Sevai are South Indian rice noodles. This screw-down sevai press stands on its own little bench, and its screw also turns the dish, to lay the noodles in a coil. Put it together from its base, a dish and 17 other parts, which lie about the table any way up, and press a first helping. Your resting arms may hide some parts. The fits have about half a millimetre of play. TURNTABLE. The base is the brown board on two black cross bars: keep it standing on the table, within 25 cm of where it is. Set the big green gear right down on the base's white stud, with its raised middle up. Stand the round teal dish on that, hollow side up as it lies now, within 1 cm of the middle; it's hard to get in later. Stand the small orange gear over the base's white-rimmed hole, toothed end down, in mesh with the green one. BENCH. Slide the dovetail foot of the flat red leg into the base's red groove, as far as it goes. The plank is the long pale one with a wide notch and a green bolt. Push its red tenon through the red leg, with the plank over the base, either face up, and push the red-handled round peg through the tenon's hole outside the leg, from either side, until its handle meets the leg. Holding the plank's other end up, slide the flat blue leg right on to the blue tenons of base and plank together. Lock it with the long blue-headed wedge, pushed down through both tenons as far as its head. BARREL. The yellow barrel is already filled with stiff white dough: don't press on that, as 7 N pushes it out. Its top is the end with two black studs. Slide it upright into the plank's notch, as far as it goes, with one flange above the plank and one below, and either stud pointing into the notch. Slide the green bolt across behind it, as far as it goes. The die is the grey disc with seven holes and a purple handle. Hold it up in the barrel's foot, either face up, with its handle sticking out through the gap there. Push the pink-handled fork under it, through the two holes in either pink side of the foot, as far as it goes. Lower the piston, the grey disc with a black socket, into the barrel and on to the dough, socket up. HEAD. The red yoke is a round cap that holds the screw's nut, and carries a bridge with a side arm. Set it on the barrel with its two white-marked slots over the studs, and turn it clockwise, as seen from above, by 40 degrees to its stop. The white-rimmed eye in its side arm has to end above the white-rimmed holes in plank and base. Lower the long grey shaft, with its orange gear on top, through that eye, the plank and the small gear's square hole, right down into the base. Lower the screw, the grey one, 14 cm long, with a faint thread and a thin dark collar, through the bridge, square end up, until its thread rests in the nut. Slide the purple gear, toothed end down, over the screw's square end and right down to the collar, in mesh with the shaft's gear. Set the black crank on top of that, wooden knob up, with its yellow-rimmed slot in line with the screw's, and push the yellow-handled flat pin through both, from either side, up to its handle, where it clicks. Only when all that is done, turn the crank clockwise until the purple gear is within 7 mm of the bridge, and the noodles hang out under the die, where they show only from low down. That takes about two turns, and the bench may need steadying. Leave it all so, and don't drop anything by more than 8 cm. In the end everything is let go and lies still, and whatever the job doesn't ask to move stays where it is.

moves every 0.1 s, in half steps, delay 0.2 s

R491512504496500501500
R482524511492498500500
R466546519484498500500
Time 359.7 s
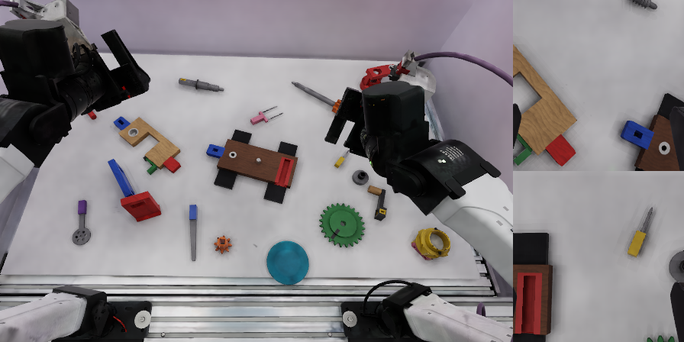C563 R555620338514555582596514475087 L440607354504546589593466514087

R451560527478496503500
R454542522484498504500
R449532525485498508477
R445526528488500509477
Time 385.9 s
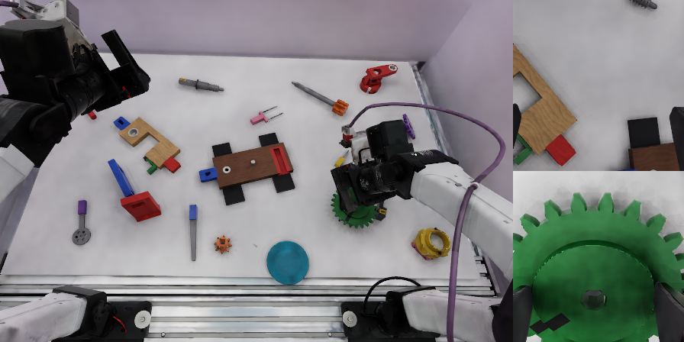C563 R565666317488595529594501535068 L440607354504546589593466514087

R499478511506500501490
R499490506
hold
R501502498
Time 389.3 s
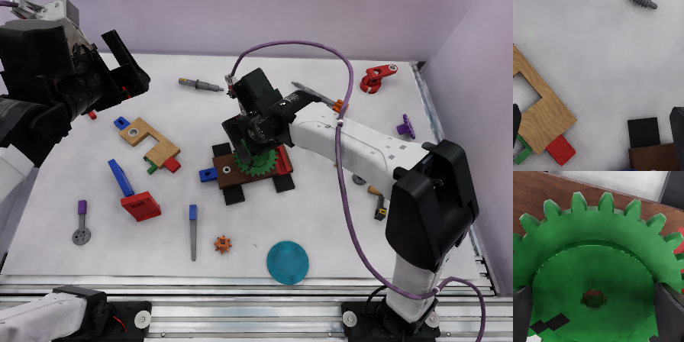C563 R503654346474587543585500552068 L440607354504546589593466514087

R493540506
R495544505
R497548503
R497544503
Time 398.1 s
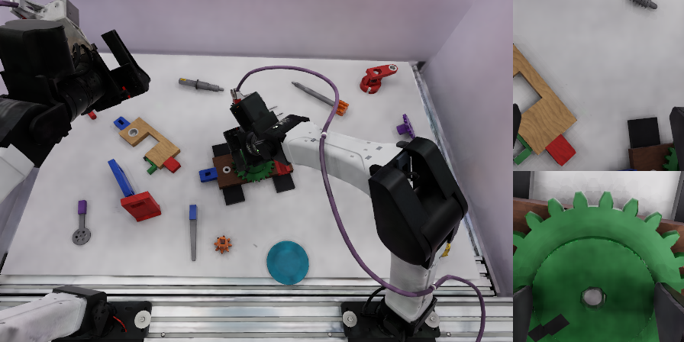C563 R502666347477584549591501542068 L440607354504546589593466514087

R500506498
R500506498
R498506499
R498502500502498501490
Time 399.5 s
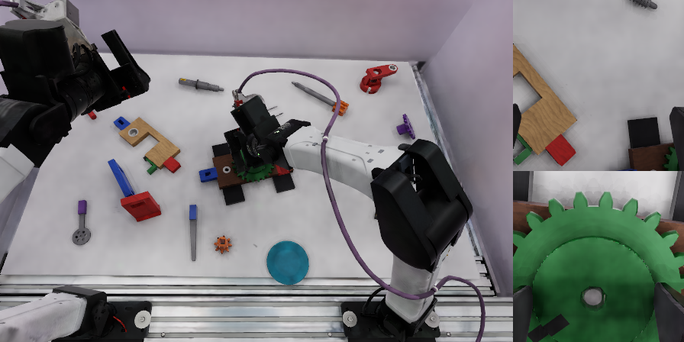C563 R502666347476582552591500540068 L440607354504546589593466514087

hold
R499496502504500501490
R497496505507500502490
R497494505509500504490
R497496503509498504490
R500500500507498502490
R505504497504500499490
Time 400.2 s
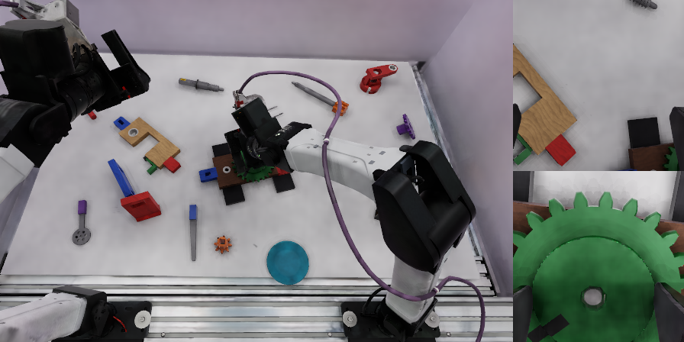C563 R502666347476580554591501540068 L440607354504546589593466514087

R505504497
R503506497499498494490
R501506496496498493490
R501506496496498493490
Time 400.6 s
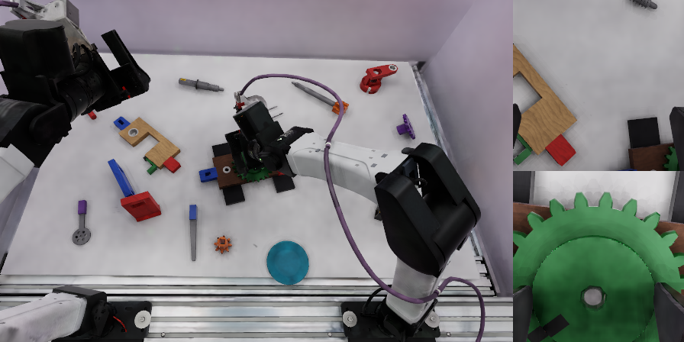C563 R502666347475579556592501540068 L440607354504546589593466514087

R499506496494498493490
R500506498493498496490
R498504500493498498490
R495504503494498499490
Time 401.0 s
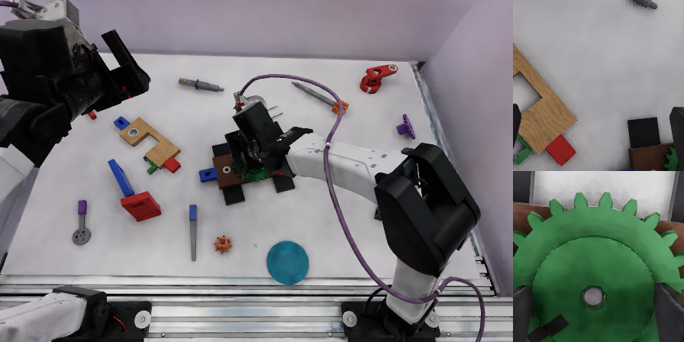C563 R502666347475579557592500540068 L440607354504546589593466514087

R497504503494498499490
R497504503494498501490
R500506502
R504508499496498499490
R504510501
R502510500
R500510500
R500510500
R500510500
R500510500
R500510500
R500510500
R502508500
R500508500
R500508500
R500508498
R500508498
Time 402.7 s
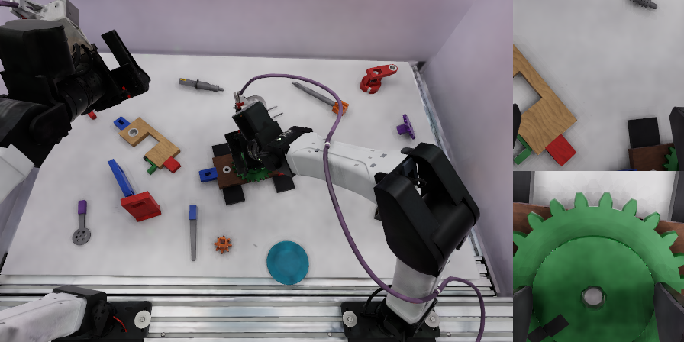C563 R502666347475579556592500540068 L440607354504546589593466514087

R500508498
R500508498
R498502500502498500490
R499498502504498501490
R499496502506498501490
R501496504507498502490
R500496502507498502490
R502498500509498502490
R502496500509498502490
R502498500507498502490
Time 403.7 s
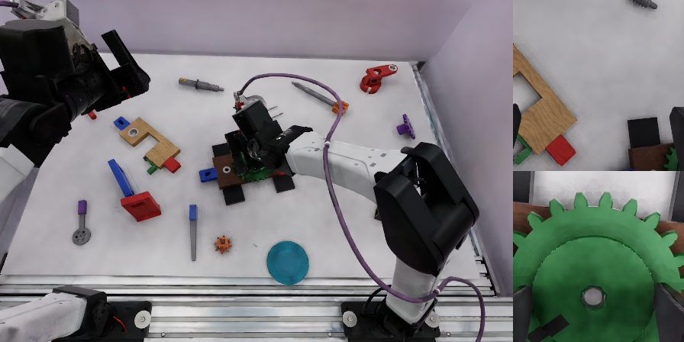C563 R502666347475579556592500540068 L440607354504546589593466514087

R502496500506500501490
hold
hold
hold
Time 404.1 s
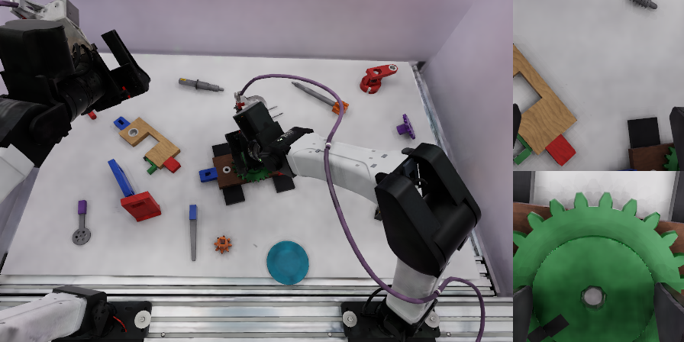C563 R502666347475578557592501540068 L440607354504546589593466514087

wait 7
R500496502507498502490
R497494505509498502490
R497494503511498503490
R497494503512498505490
R500498500511498503490
R502502500511500503490
R503504497508500500490
R505506497508500498490
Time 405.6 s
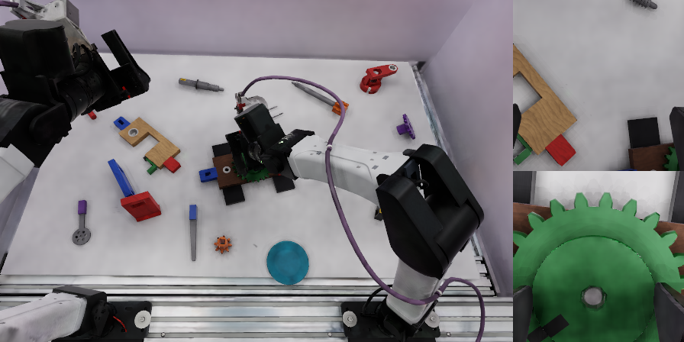C563 R502666347474577558592501540068 L440607354504546589593466514087

R505506497505498495490
R503506495504498493490
R501508494502498493490
R499508494501498494490
R499508494
R499508494497498495490
R498506499498498499490
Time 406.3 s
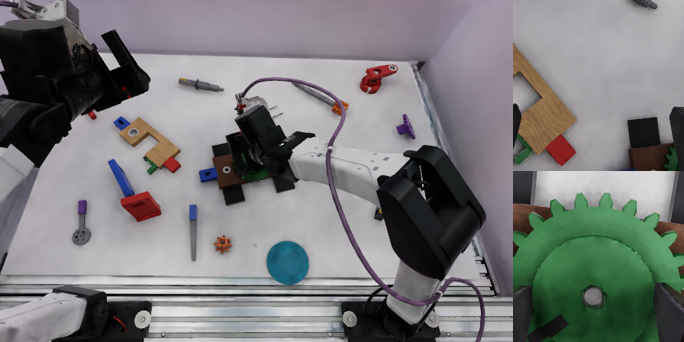C563 R502666347474576559592501540068 L440607354504546589593466514087

R494504501
R497504503500498502490
R497504503
R499506502503498503490
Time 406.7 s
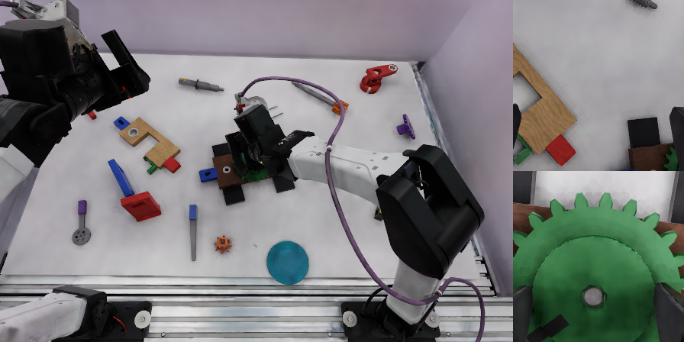C563 R502666347474577558592500540068 L440607354504546589593466514087

R500508500
R501510498
R503512497502498501490
R499512496
R497512497504498499490
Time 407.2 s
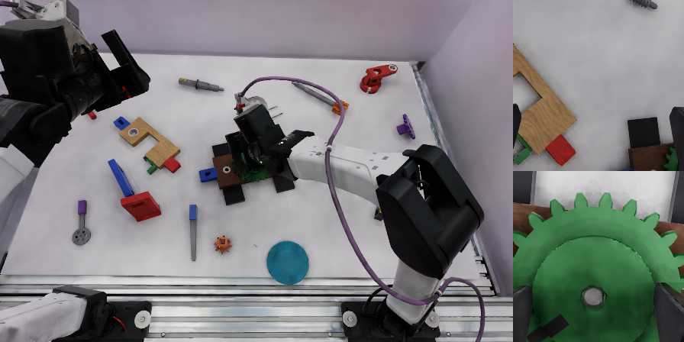C563 R502666347474577558592500540068 L440607354504546589593466514087

R499512496
R500512500
R502512500
R502512500
R500512500
R500512500
R502512500
R502512500
R500512500
R500512500
R502512500
R500510500
R500512500
R500508500502498500514
R500504500502498500513
R500504500502498500513
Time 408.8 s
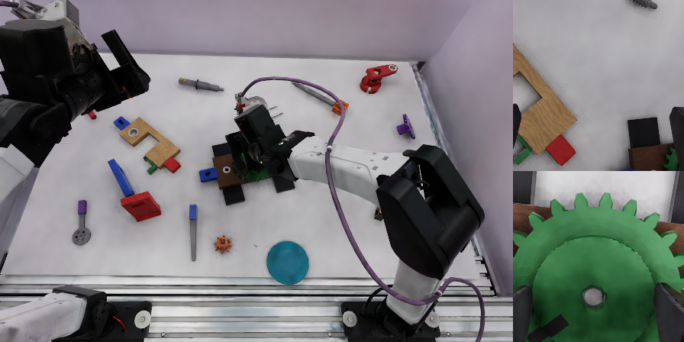C563 R502666347474577559592501540068 L440607354504546589593466514087

R506504501
R510490491
R517476484
R523460470501502496500
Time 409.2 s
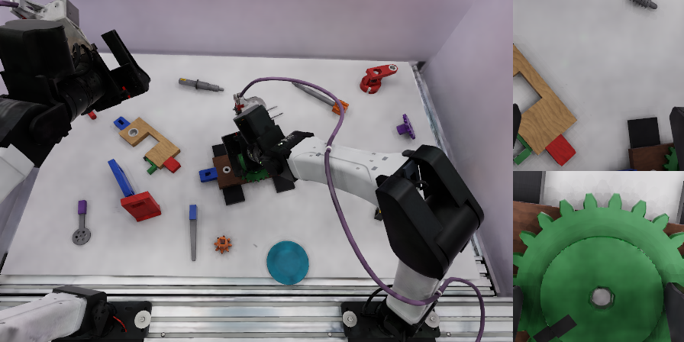C563 R501666347472577558591502541080 L440607354504546589593466514087

R532442455
R543444442489496490500
R543444442481490490500
R543448448476484494460
R544450452472480495460
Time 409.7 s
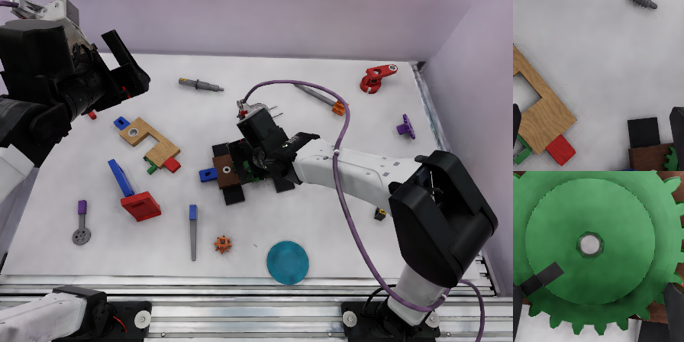C563 R507666339477583551591499543080 L440607354504546589593466514087

R541444459473478500460
R538438464472478505471
R537438460472476511476
R537442456471476515487
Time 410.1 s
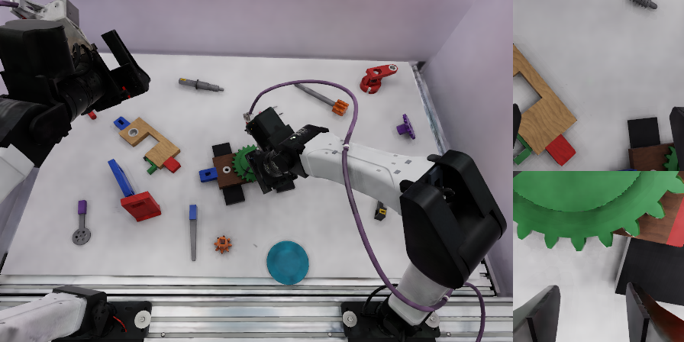C563 R515669328481594528588503548032 L440607354504546589593466514087

R538446454470476520500
R537448452471478524500
R537450450470480530500
R537456448471482534500
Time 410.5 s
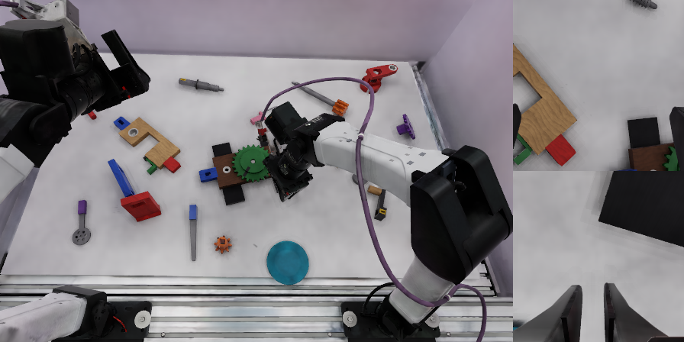C563 R523668319479598504584517552013 L440607354504546589593466514087

R539462443470484538500
R540466439471486542500
R540468437474490546500
R537468439477494549500
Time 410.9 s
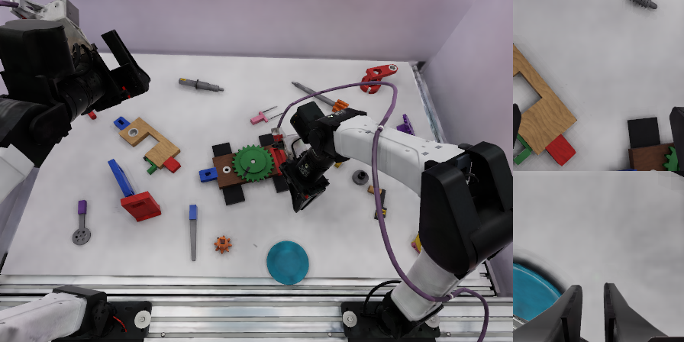C563 R531667312468593482579537548013 L440607354504546589593466514087

R535468442482498552500
R530468447486500553500
R518468465496500542500
R511470470500500541500
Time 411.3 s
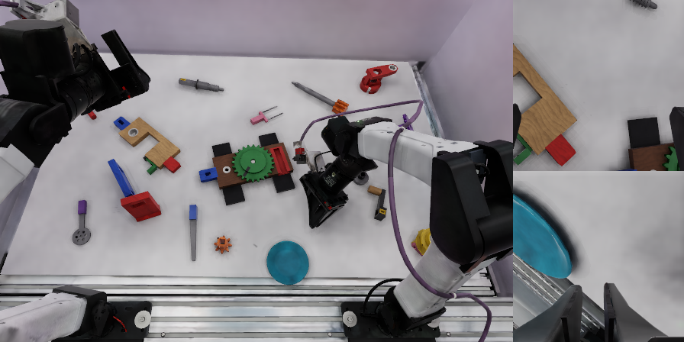C563 R539667302452580466572559536013 L440607354504546589593466514087

R508474473503502538500
R509478471503504536500
R501486477505504528500
R487488489509500520500
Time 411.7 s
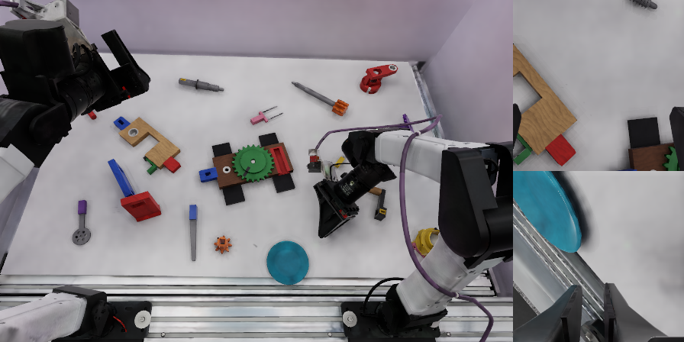C563 R543667296438569462563572528013 L440607354504546589593466514087

R478492495512496516500
R477496499513496511500
R476502502515496511500
R478504503515498509500
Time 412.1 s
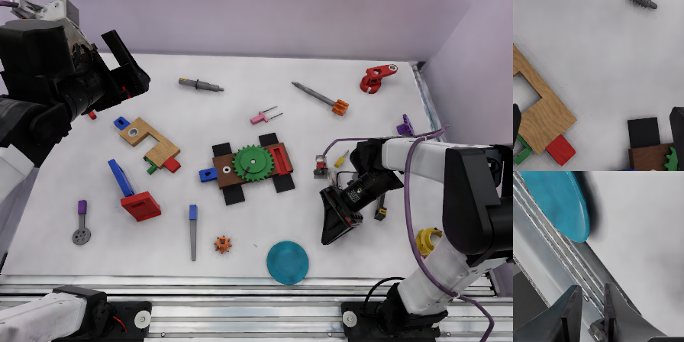C563 R543667292433563461559577524013 L440607354504546589593466514087

R478504503515500509500
R482500509514500507500
R484496510514500507500
R487492514514500507500
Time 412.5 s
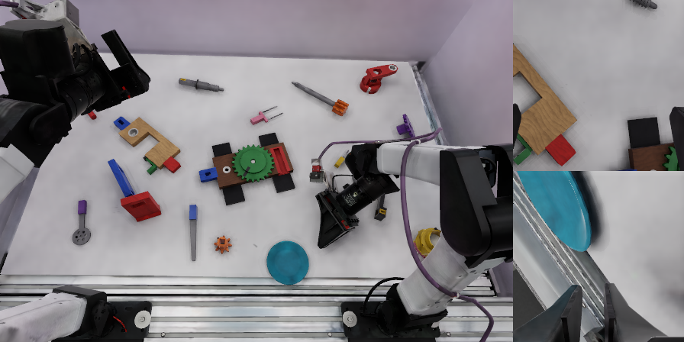C563 R542668291433563461557578526013 L440607354504546589593466514087

R489490513512502507500
R490490511512502505500
R490490511512502505500
R492490508512500505500
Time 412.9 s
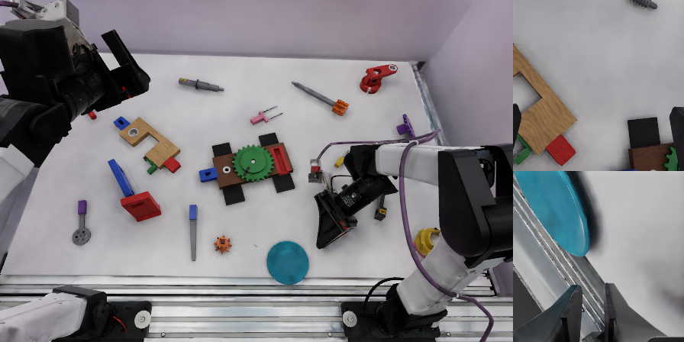C563 R541669291433563461557578526013 L440607354504546589593466514087

R494488508509500504500
R495490505507500504500
R499496502
hold
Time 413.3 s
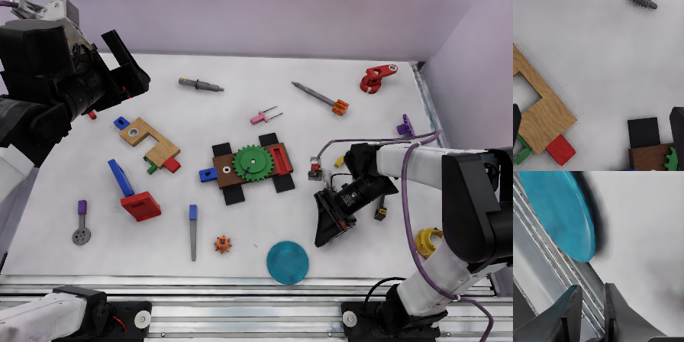C563 R540668292431563464556578529013 L440607354504546589593466514087

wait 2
R491512496500496498500
R482520492498492500500
R482520494498492500500
R480524493496494499500
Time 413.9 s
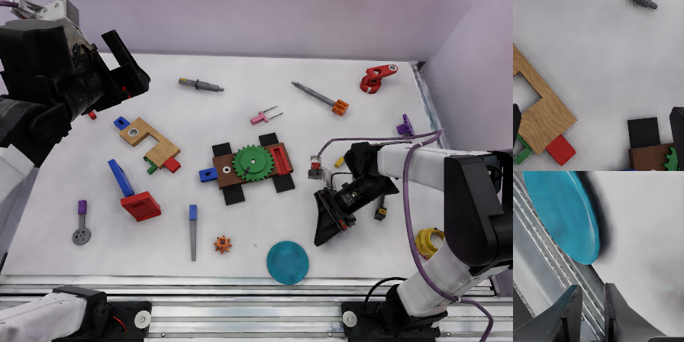C563 R539668292431563465555578531013 L440607354504546589593466514087

R484526492
R481526490
R483524490
R484522494
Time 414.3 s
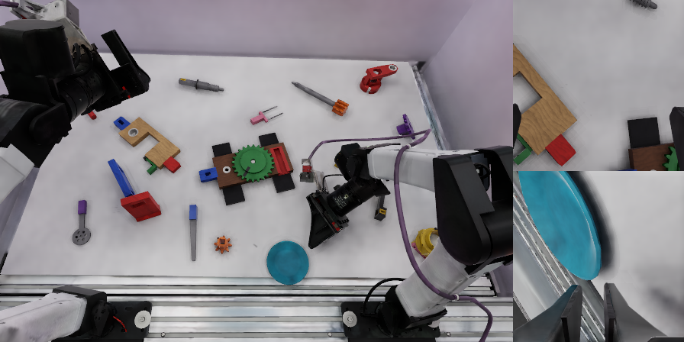C563 R536670291432563462553578534013 L440607354504546589593466514087

R486518495
R486514493
R485512491
R485510491
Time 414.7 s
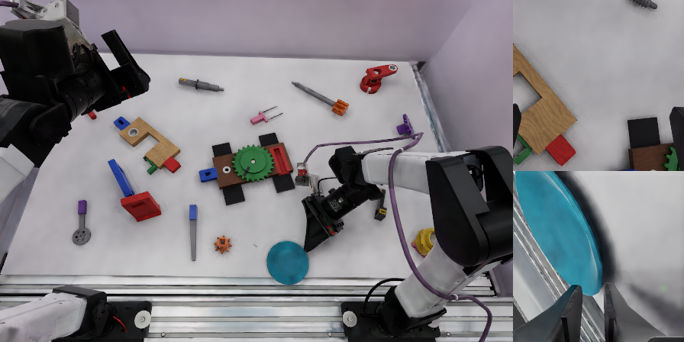C563 R534672290432563462553578534013 L440607354504546589593466514087

R489508497
R494506499
R497504503
R498504500
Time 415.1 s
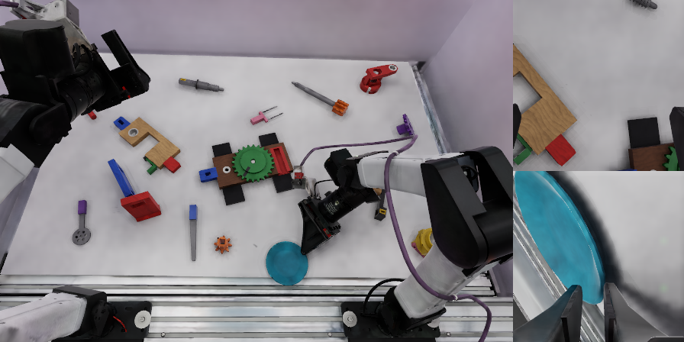C563 R532672288432563461554578533013 L440607354504546589593466514087

R498504500
R498504500
R500504500
R500504500
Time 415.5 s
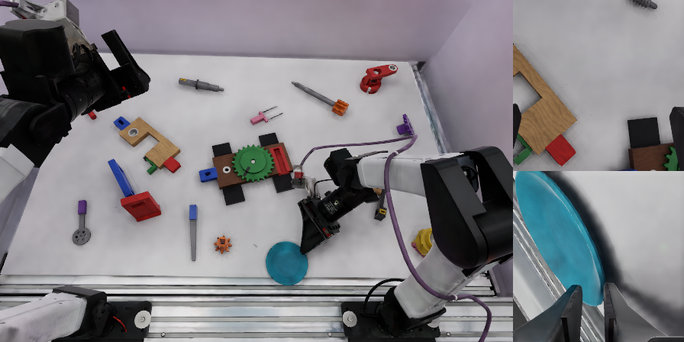C563 R532672289432563462554578532013 L440607354504546589593466514087

R500504498
R500504498
hold
hold
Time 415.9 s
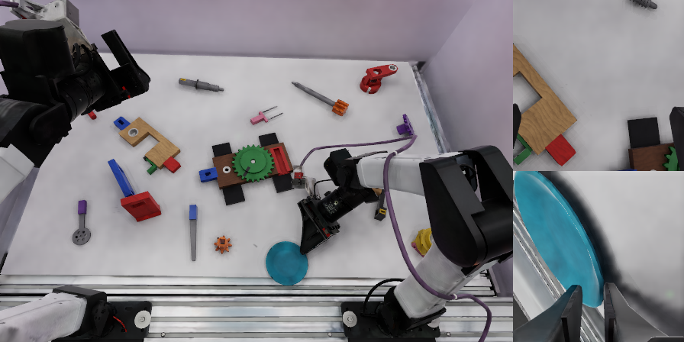C563 R532673289432563461554578532013 L440607354504546589593466514087

hold
R502502501
R502504501
R502504501500498500495
R505504503502498501495
R503502505502498501495
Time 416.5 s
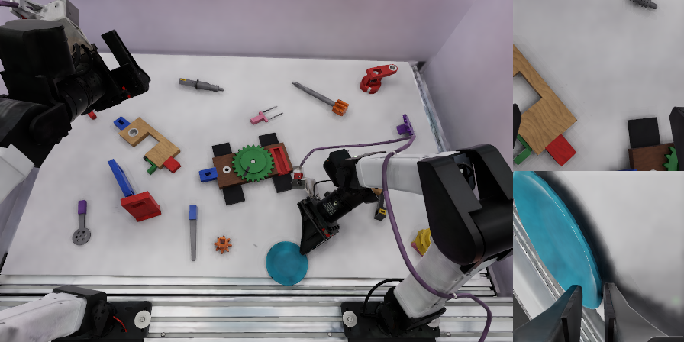C563 R532673288432562461554578531012 L440607354504546589593466514087

R503502505
R503502505504498501494
R504502507504498501494
R504502507504498501495
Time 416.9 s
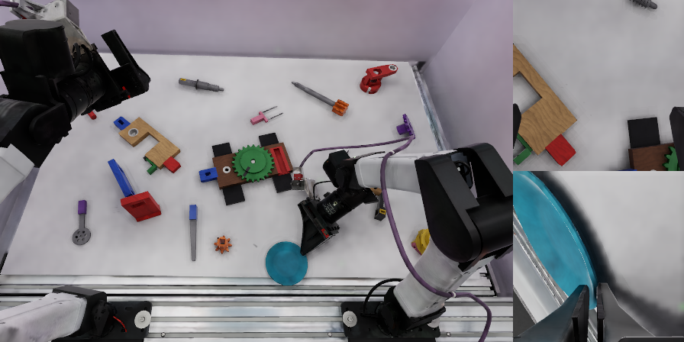C563 R532674288432562460554578530005 L440607354504546589593466514087

R504500507
R504500507
R503500505
R503500505
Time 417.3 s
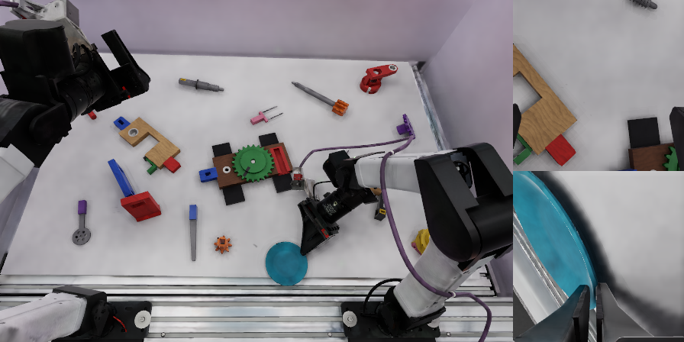C563 R532674288432562460554579531005 L440607354504546589593466514087

R501486504
R498470500
R498452500
R500438498
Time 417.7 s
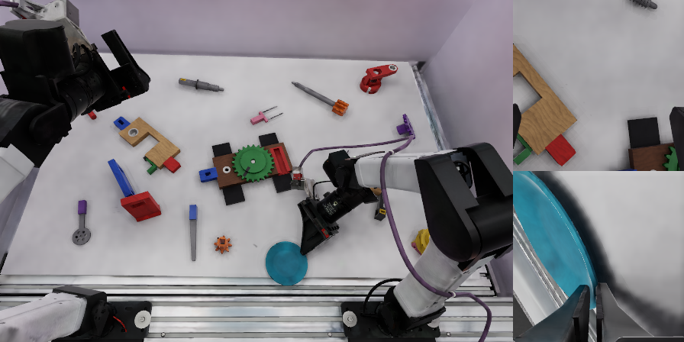C563 R532674288432562460553579532005 L440607354504546589593466514087

R501430498
R503432495
R503450489
R503468489495502497496
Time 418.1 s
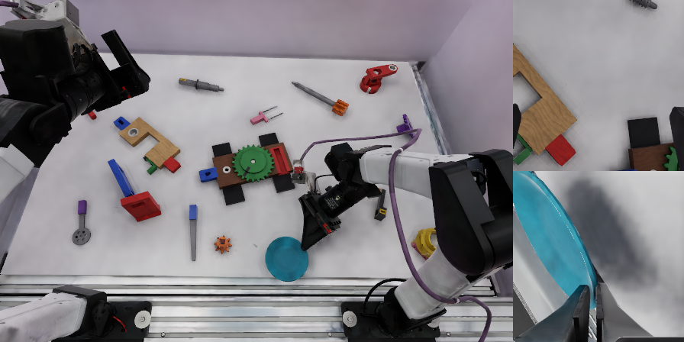C563 R531667290432562461552578534005 L440607354504546589593466514087

R503480489
R502484491
R501486494
R501486496
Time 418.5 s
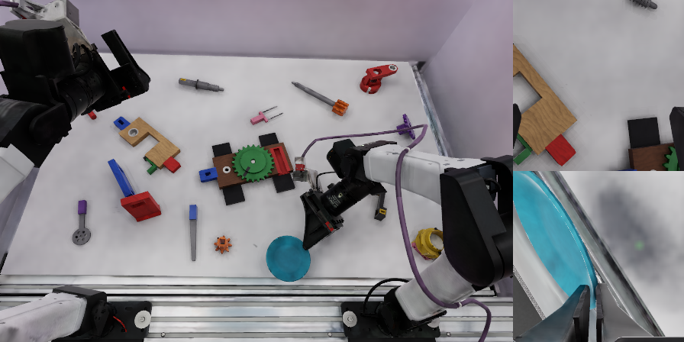C563 R532664289432562461552579533005 L440607354504546589593466514087

R501488496
R501492498
R500496498
hold
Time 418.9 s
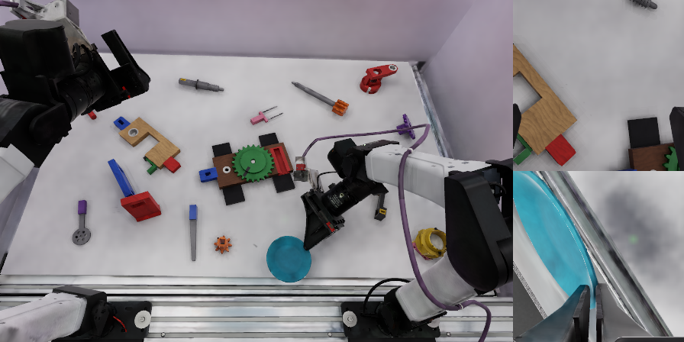C563 R532662289432562461552579533005 L440607354504546589593466514087

hold
hold
hold
R496500516500504498496
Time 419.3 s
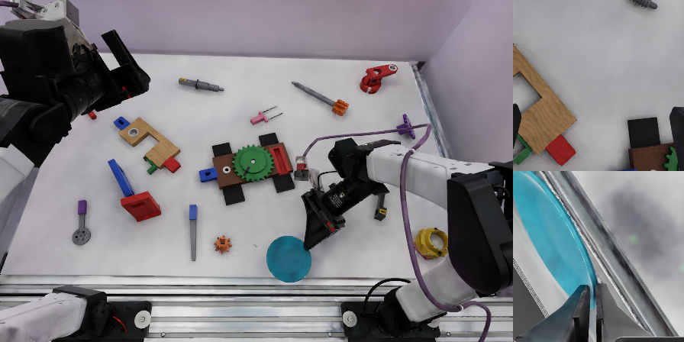C563 R532661288432562461553579532005 L440607354504546589593466514087

R491498531501506498496
R485496555501512498496
R481496573501516496496
R477500584499522496496
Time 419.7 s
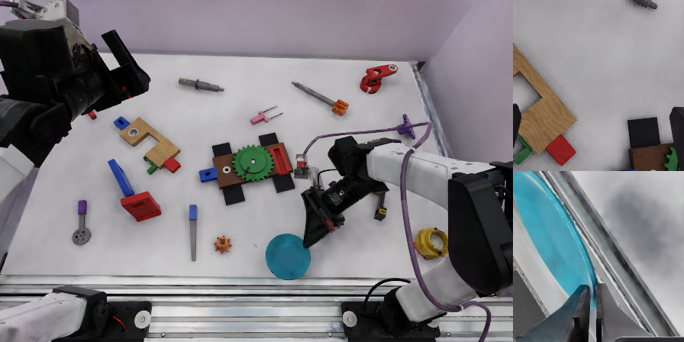C563 R531660290431562463554578532005 L440607354504546589593466514087

R475502591497524497496
R476504588499524496496
R474504593500524498496
R474504597500526500496
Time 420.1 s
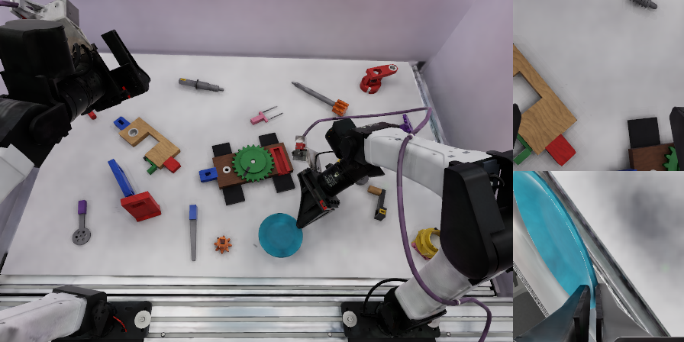C563 R528658301429563469557577527005 L440607354504546589593466514087

R474504597500526500496
R473502601500526502496
R472500604500526502496
R471502600501524504496
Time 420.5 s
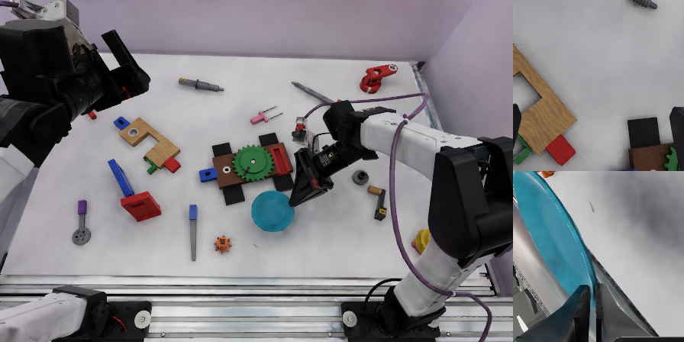C563 R524657314427564476561577519004 L440607354504546589593466514087

R470502604501526504496
R470502604499526506496
R472502602499526506496
R473506599502524508496
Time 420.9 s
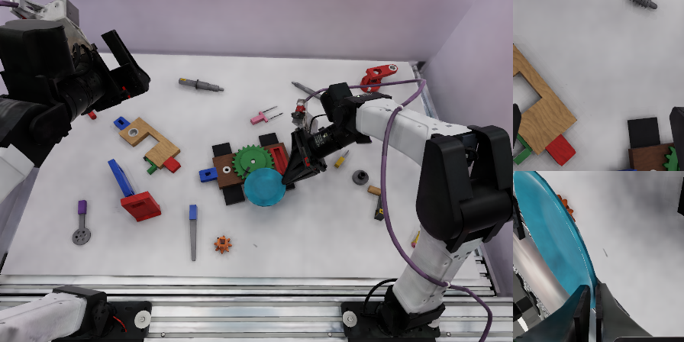C563 R520655327424564484563577511004 L440607354504546589593466514087

R476510588502520508496
R478512578502518508496
R482512568502514508496
R486512553504510507496
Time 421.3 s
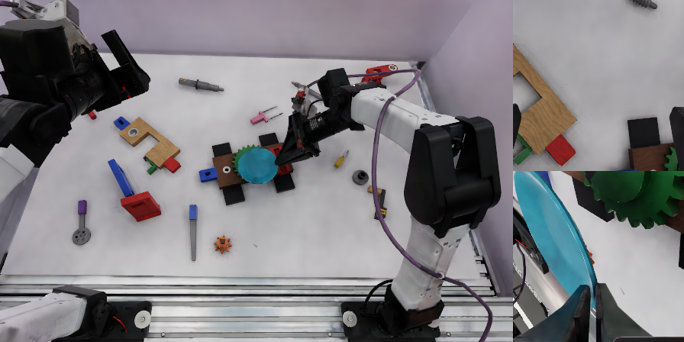C563 R517654339422563492563578504004 L440607354504546589593466514087

R492518541506506507496
R493524531505504505496
R494530524505502505496
R495534522505502505496
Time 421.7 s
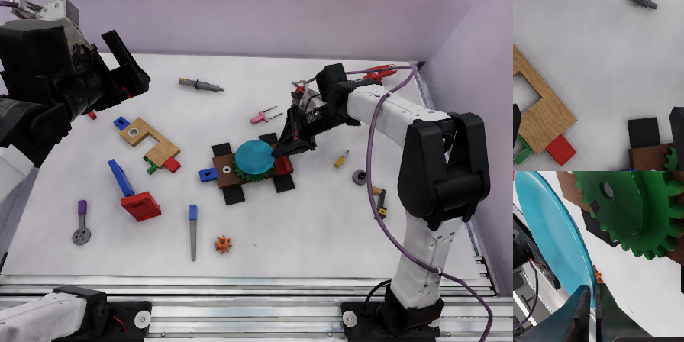C563 R515655344422562495562578499004 L440607354504546589593466514087

R497536519507500504496
R498538517507500504496
R499540513505500505496
R498538509
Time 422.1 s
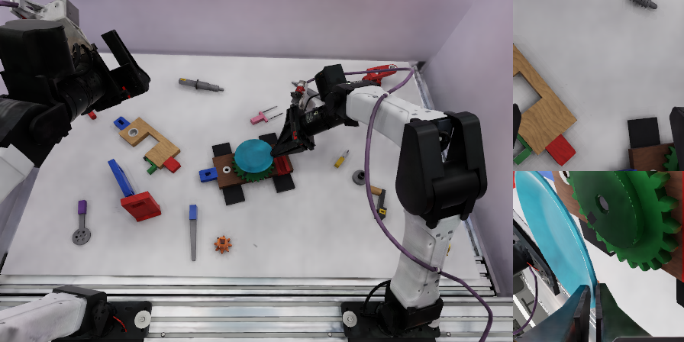C563 R515656345421562496562579500004 L440607354504546589593466514087

R500534508
R500528508
R500526508
R500526508
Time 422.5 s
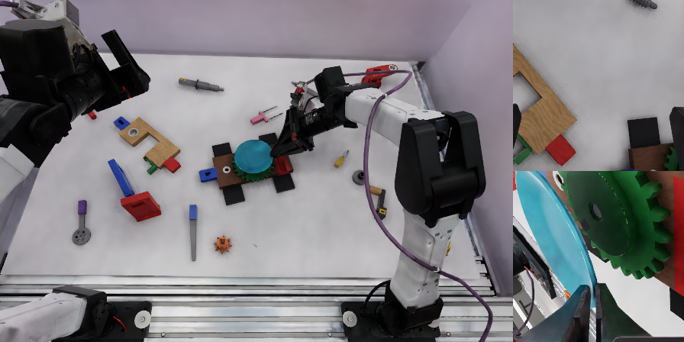C563 R515658346421561497561579501004 L440607354504546589593466514087

R499524506
R499514502
R496502501
R496492501
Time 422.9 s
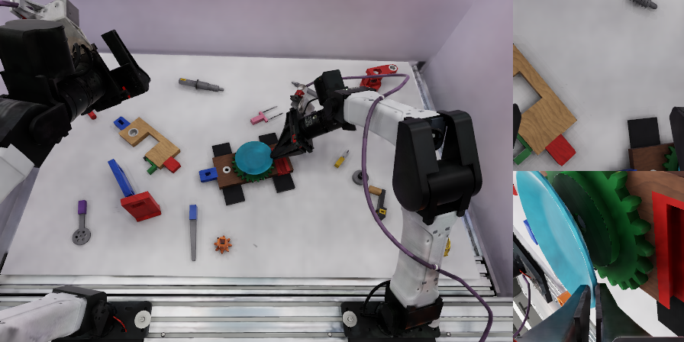C563 R515662346421561497561579500004 L440607354504546589593466514087

R498492500
R498494499
R500494498
R500496498
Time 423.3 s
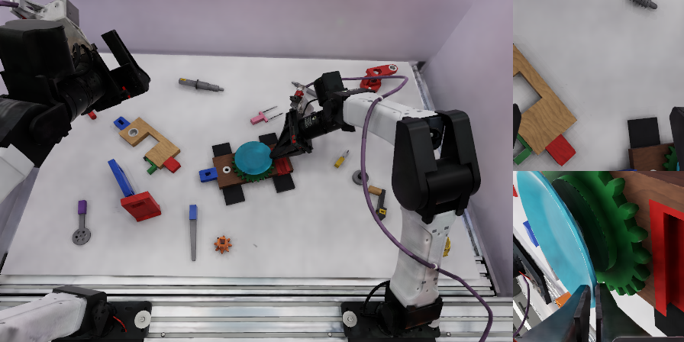C563 R515662347420560498560580501004 L440607354504546589593466514087

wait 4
R499498502501500504496
R499498504504500509496
R501504504502500510496
R504510501502500508496
R505508505501500506496
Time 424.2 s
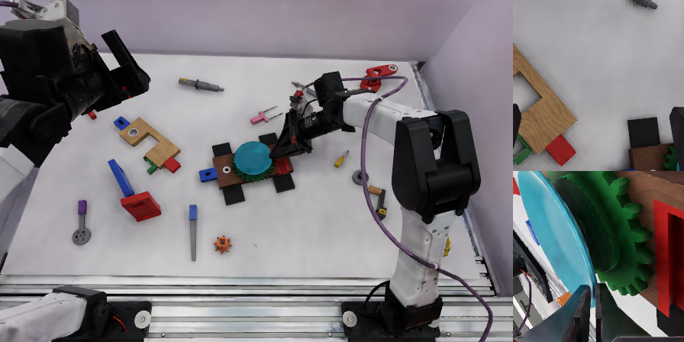C563 R514662346419559497559581501004 L440607354504546589593466514087

R503506503
R501506504
R499506502
R500508502
